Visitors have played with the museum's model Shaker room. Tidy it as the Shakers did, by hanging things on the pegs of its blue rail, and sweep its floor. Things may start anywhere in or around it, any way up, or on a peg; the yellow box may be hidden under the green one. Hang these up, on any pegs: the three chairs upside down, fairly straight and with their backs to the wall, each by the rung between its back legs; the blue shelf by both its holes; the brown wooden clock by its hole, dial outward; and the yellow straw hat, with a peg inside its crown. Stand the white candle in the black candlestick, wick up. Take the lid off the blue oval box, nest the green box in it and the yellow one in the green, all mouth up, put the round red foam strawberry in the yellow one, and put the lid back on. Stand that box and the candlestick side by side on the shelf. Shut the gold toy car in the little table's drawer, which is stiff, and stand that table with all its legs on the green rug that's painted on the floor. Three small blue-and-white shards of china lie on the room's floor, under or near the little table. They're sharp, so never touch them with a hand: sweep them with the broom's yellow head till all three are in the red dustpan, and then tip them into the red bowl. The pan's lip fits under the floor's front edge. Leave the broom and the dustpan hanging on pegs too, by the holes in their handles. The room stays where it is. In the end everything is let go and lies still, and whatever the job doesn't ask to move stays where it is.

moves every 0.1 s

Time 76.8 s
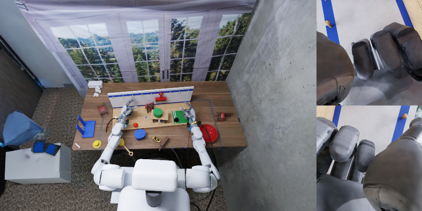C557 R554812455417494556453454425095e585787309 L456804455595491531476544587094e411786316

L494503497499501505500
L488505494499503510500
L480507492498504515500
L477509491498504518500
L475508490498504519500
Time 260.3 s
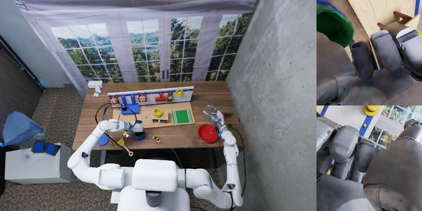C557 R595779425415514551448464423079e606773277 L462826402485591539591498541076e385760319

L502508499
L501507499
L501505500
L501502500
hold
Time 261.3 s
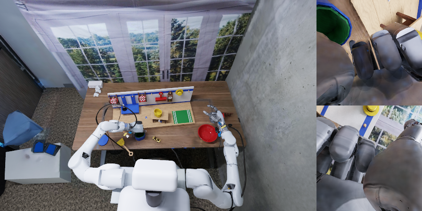C557 R595779425415514551448464423079e606773277 L462829402485591538591498541086e386761319

hold
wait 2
L499500501500500500505
L498501503500500500505
L499492499
L502483493
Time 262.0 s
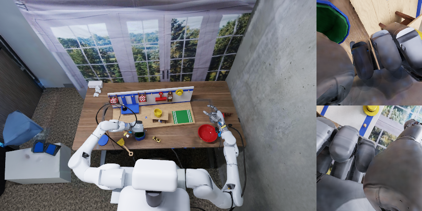C557 R595779425415514551448464423079e606773277 L463826401485591538591498541091e386761319

L504475494499498499500
L506473497498496498500
L511476510497493497500
L516480521497491496500
L520482525497491495500
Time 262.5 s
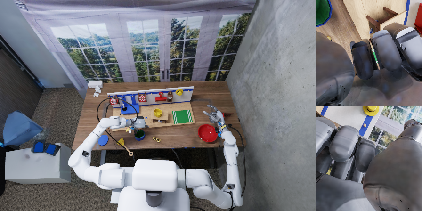C557 R595779425415514551448464423079e606773277 L469815405486594531586496551091e387760322

L521483525497492494495
L521483527497492494495
L520484527497491495500
L521484527497491495495
L522484527496492495495
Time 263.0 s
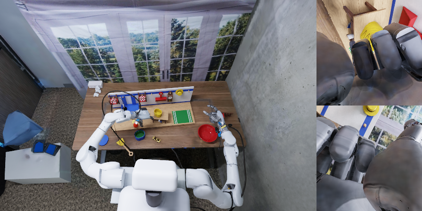C557 R595779425415514551448464423079e606773277 L479808417490597522576493565084e394764331

L522484527496492495500
L523485528496492495495
L523487528495492495495
L523488527495492496500
L521490525496492496500
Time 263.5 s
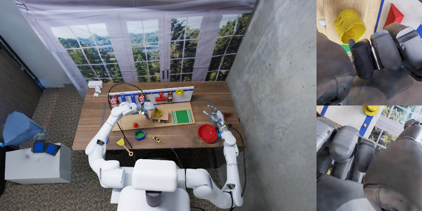C557 R595779425415514551448464423079e606773277 L490802430495599512564494576078e405766342

L519493521496493497500
L515496517496494498500
L513496514497496498500
L510497512498497498500
L505499508498498499500
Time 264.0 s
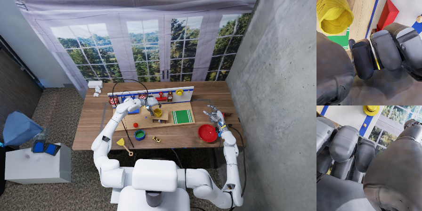C557 R595779425415514551448464423079e606773277 L496800437498600506557496582078e412765348

L504501506498497499500
L504503506498497499500
L504504505497497499500
L503504506497497499500
L504503506498497499500
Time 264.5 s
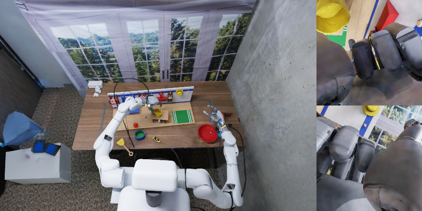C557 R595779425415514551448464423079e606773277 L498801440499600502553499585078e415766349

L504502505498497499500
L502502502
hold
hold
hold
L499512500
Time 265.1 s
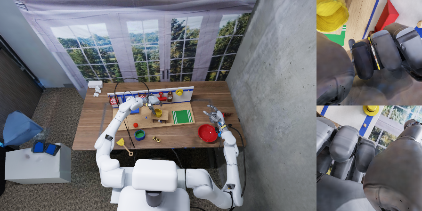C557 R595779425415514551448464423079e606773277 L499802441500600501551499586078e416766350

L499522501
L500526498
L500522498
L502511497500501501479
L504503496500500501479
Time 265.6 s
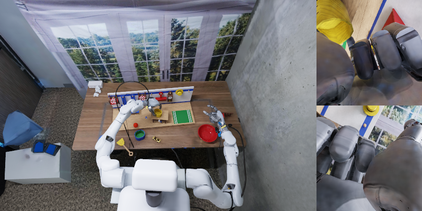C557 R595779425415514551448464423079e606773277 L499810441499600500551500586060e417768348

L505499498500500500460
L502500499500500500460
L500501500500500500460
L500501500500500500460
L500501500500500500460
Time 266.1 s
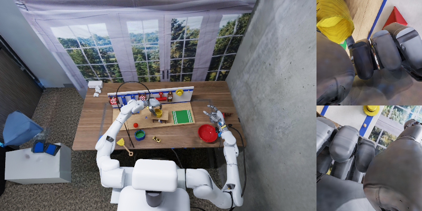C557 R595779425415514551448464423079e606773277 L500810440499600500551500586052e417768348

L500493500
L500485499
L500477500
L499473502
L498482503
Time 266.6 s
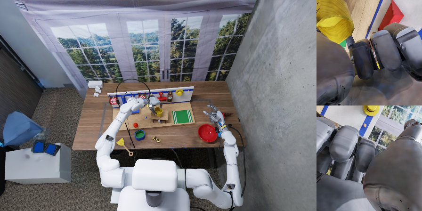C557 R595779425415514551448464423079e606773277 L501803440499600500551500586052e417767349

L498492503
L498499501
L498500500
L498500500
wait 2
L495497496500495499490
L492493492500491497490
L485499482500487496490
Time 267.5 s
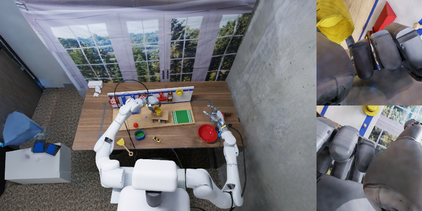C557 R595779425415514551448464423079e606773277 L498799439502600501543498590052e414770345

L478506475500484496490
L476513469499484497490
L476515467499485497490
L483512474499490497490
L482512475499490497490
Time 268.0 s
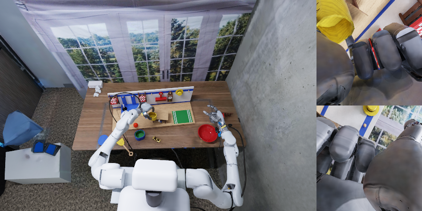C557 R595779425415514551448464423079e606773277 L487803427508600502518497598052e407780325

L478510474500487497490
L482510475499489498490
L483512474499489498490
L479510473499487497490
L483511474499489497490
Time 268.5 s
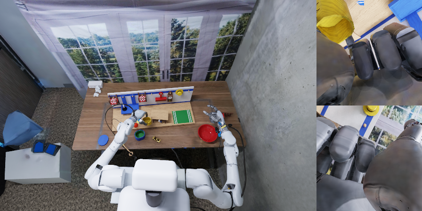C557 R595779425415514551448464423079e606773277 L476806416512599504496497600052e404784307

L483511474499489497490
L480511472499487497490
L483510475499489497490e497500465
L487510477499491497490e499499470
L486509481499491498490
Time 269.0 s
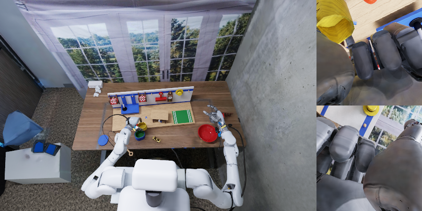C557 R595779425415514551448464423079e606773277 L467810405515599506476498597052e403786291

L488509483499492498490
L492507486500494498490
L494505489500496498490
L495505492499496498490
L496505495500495499490
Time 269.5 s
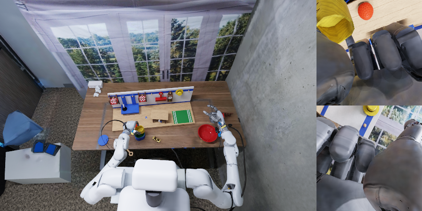C557 R595779425415514551448464423079e606773277 L462813400517598507466499594052e404786282

L497505495500496499490
L500506494500497498490
L498505495500496498490
L498505495500496498490
L500503497
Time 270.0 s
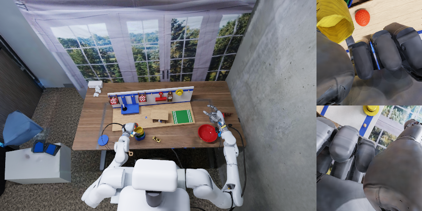C557 R595779425415514551448464423079e606773277 L461816398519598508460500592052e406786278

L501501498
hold
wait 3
L500503501
L500506501
L501509500
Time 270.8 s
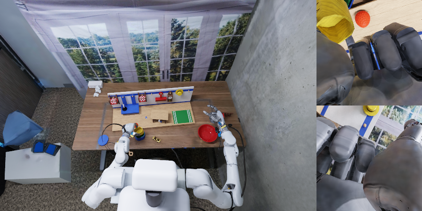C557 R595779425415514551448464423079e606773277 L461817398519598509460500592052e406787277

L501509499499499500490
L501509499
L501508500
L500507500
L499506499
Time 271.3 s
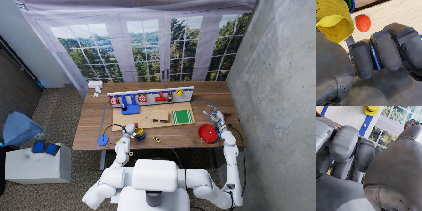C557 R595779425415514551448464423079e606773277 L461820398519598508459500591052e407787276

L498506498499500501490
L496504498
L496503498499500502490
L497503499499500504490
L500502500498500505490
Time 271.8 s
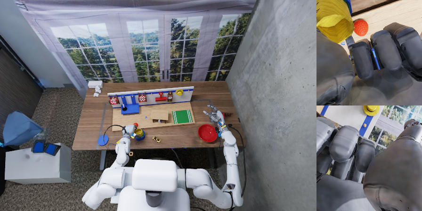C557 R595779425415514551448464423079e606773277 L459822397515599507458500591052e407787277

L504502501497501506490
L504501503497501507490
L504501504498501507490
L505501504498501507490
L505503503497500506490
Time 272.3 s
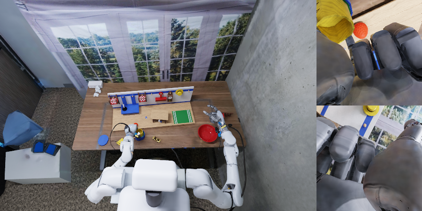C557 R595779425415514551448464423079e606773277 L461823397502600502459499591052e408789284

L505504503498500504490
L504505502
L502507501
L500508501
L500506500
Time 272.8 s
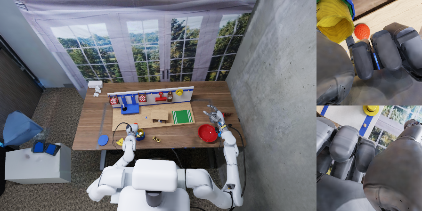C557 R595779425415514551448464423079e606773277 L462826398500600501459499591052e410790287

L500506499
L501507500
L501509499
L500509499
L500508499
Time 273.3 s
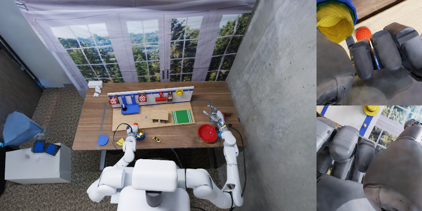C557 R595779425415514551448464423079e606773277 L462829398500600501459499591052e410790286

L500505499
L501503500
hold
hold
hold
L500501500500500500514
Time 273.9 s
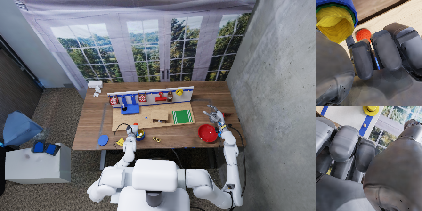C557 R595779425415514551448464423079e606773277 L462830398500600501459499591052e410790286

L500501500500500500514
L500500499499500500512
hold
hold
hold
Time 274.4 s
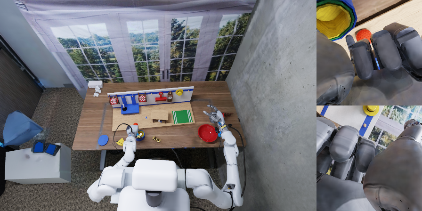C557 R595779425415514551448464423079e606773277 L462830398500600500459500591061e410790286

hold
R491507502497501503500 L498501500500500500508
R481515503493502507500 L497501499501500500508
R471521503491501509500 L497492499
R468522503490501510500 L497483499
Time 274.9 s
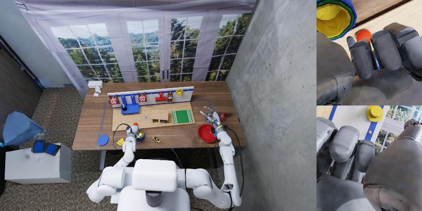C557 R588786427416511552450451429079e604775277 L461829397500600500459500591068e410790285

R474516502492501508500 L498481502
R474516502492501507500 L499482503503502502500
R472519503490502509500 L501483502504504504500
R473517502492501508500 L501485502504504504500
R473516502492501508494 L505491503506507505500
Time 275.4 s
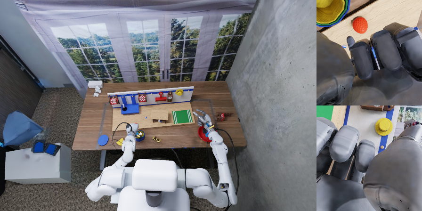C557 R576795428416506554456434439079e601779279 L462820398496600506464493593068e407789287

R471519502490502509494 L507496505508509508500
R473516501491501508500 L506500502506508507500
R473515502492501508500 L508502502506509506500
R471517503490502509500 L510501504508510508500
R473515501491501508500 L509503502506508507500
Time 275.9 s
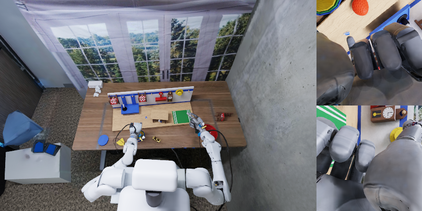C557 R563805429418503557465418454075e595784283 L467819401486597521481476595068e403786286

R473514502492501507491 L510504503506509506500
R472517503490502508491 L511502506508510508500
R474515501491501508500 L508504503506508507500
R475515502492501508500 L510503504506509506494
R472518502490502508500 L511502507508511507494
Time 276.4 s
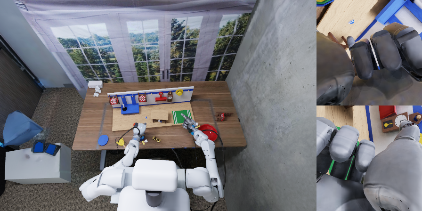C557 R551813430420501560476408469066e587789288 L473820403481591536500463593066e400784287

R474516501491501507500 L509502505507508506500
R474514502491501507500 L509503505507508507500
R473517502489502509500 L513502506509511508500
R475513501491501507500 L509502505507509506500
R475513502491502507500 L508503505507509506491
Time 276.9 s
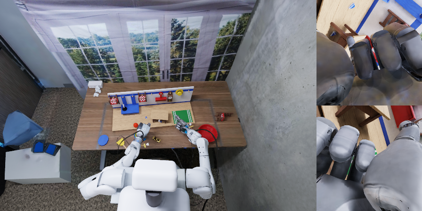C557 R539821431422500562488402486066e578793294 L478821405479583552519451585062e398782289

R471515503488503509500 L512502507509511508491
R475510501492501507500 L508503505506508506500
R481504502494500505500 L509502506507509506500
R481506502492501506500 L512501508510512508500
R485503502495501505500 L514504508510514509491
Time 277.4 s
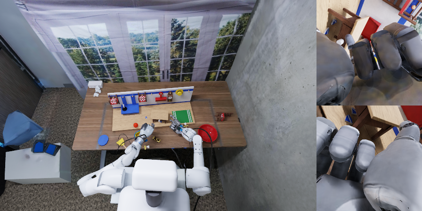C557 R528826432423500564500400501066e569794300 L485822408481571568541443571053e396781294

R494500501 L514503509510514509491
L513502509511514510493
L513502509511514509500
L513503509510514509500
L512502510510514509500
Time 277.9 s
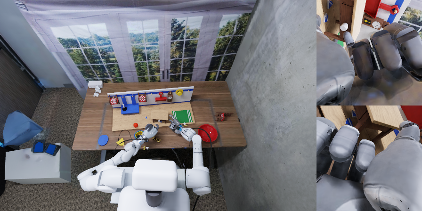C557 R527826432423500564501400501066e568795300 L493823411492554584565440546042e396779301

L512501510511514509500
L512501510511514509500
L512501510510514509500
L510499510509512508500
L507498509506508505500
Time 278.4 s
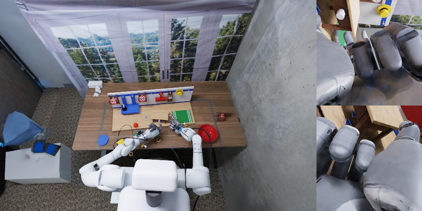C557 R527826432423500564501400501066e568795300 L499824415506539592581445518042e396778310

L506499507505507504500
L506500506506508505500
L506500506506508505500
L504499506504506504500
L504499506504506504500
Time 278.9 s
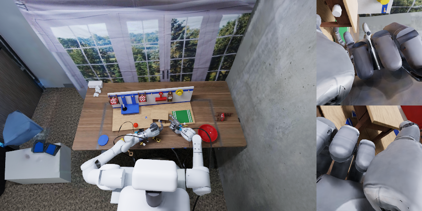C557 R527826432423500564501400501066e568795300 L502824417515532594587450503042e398777315

L504499506506508505500
L503500506504506503500
L501499504
hold
hold
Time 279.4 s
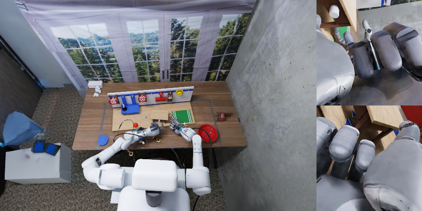C557 R527826432424500564501400501066e568795300 L503824419520528594588453495042e399777318

hold
R491500499 L501500507
R484500498 L501500514
R480499497 L501499516
R487499497 L501498511
R490499498 L501500508
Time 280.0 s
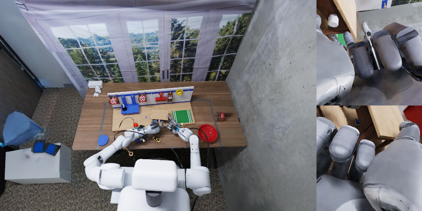C557 R522826432424500565501400501066e565795300 L503824424520528594588453495042e401778321

R491500500 L501502507
R489499500 L502502507
R490499500 L502501507
R493499500 L501501505
R497498502500500500475 L502503503501500501476
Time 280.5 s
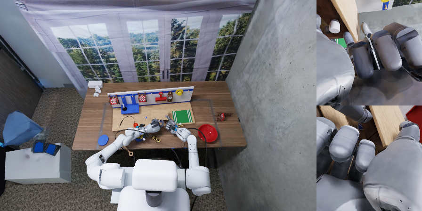C557 R518826432424500565501400502057e563795300 L504826426520528594588454495034e403778323

R500498505500500500475 L503505502501500501476
R500498504500500500493 L502503501500500500493
R500500502500500499462e495500502 L500502501500500500484
R500500501500499500461e495500501 L500500501500500500483
R501500500500500500466 L499500501500500500489
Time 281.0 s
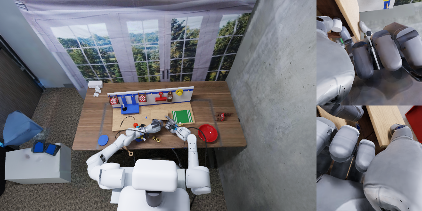C557 R518826433423500564501400502037e562795301 L505827427520528594589454494013e404779323

R501500500500500500466 L499500501500500500490
R501499500500500500466 L499500500500500500490
hold
hold
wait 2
L499500493
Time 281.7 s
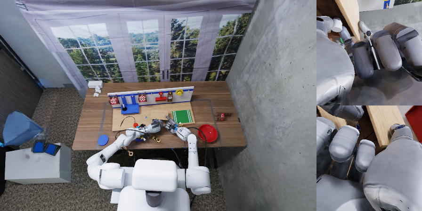C557 R518825433423500564502400502037e562795301 L505827426520528594589454494013e404779323

L499500485
L499501479
L499501479
L499501487
L499501488
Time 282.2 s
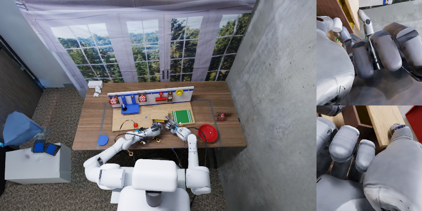C557 R518825433423500564502400502037e562795301 L505827419520528594589454494012e400778318

L499500487
L499501487
L499501492
L499501494
L499500493
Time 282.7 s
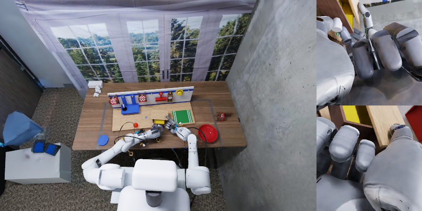C557 R518825433423500564501400502037e562795301 L504827414520528594589454494012e398778316

L499500492
L499501492
L499501492
L499501493
L500501494
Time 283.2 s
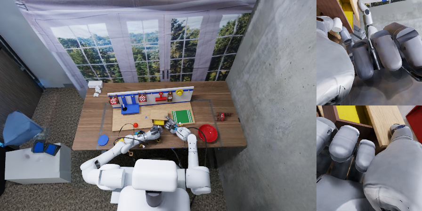C557 R517825432423500564502400502037e562795301 L503826412519527594589454495012e397777314

R503501502 L501501495
R503501502 L502502496
R503501502 L502502496
R503501502 L502502496
R503501502 L502502496
R503501502 L502502496
R503501502 L502502496
R503501502 L502502496500501500522
R503501502 L502502496500501500522
R503501502 L502502496500501500514
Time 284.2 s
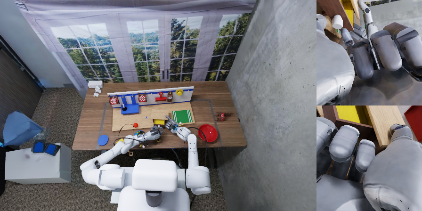C557 R519825433424500565501400502037e562795301 L504827411520527594589454494028e397777314

R498501499 L501501498
R498500499
R498500499
R498500499
L500497489
L499494480
L498493481495498499500
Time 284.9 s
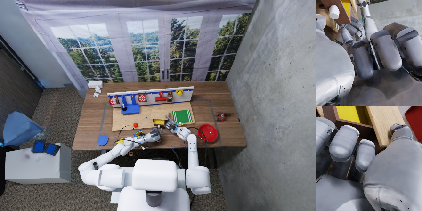C557 R519825433424500565501400502037e562795302 L504825406520529594588454495029e394776312

L497494486491496497500
L498496490487494496500
L498501492484493495500
L499502493483493495500
L498503493483493495500
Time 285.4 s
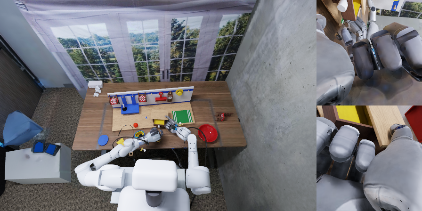C557 R518825433424500564501400502037e562795302 L503825402512552584584449519029e391773309

L498503493484493495505
L498504494484493495505
L498504495483493495506
L497504496483492495505
L496503497484492495506
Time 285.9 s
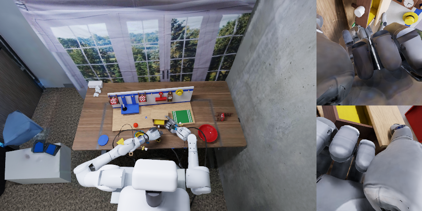C557 R518825433423500564501400502037e562795302 L501828399508575565574452547037e390773308

L497504496483493495500
L497504496483493495506
L497503497484493495500
L498502497484493495506
L498503496483493495500
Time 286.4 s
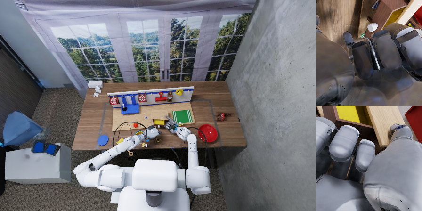C557 R518825433423500564501400502037e562795302 L500831396508592539563466570046e391773308

L498502496483493495500
L497502497484493495500
L496502498484493495500
L496503499484493496500
L497501501491496498500
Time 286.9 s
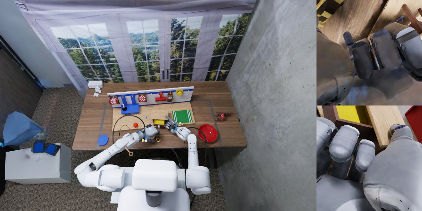C557 R518825433423500564501400502037e562795302 L498834393511599511552485584047e392774309

L498500501491496497500
L498503499485494495500
L498503501486493495500
L499501503489494496500
L500500501494497498500
